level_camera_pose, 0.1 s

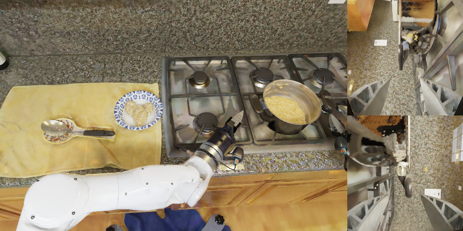R 579 636 430, -18 7 98, -2 -100 7, 46. L 237 637 405, 64 10 76, -5 100 -8, 45. Camera 770, 1 84 54, 100 -2 0
R645659357482507598498400507046 L559659351564510576495600492045

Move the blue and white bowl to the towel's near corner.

R646659353482507598499400507046 L550659351562513577493599489046
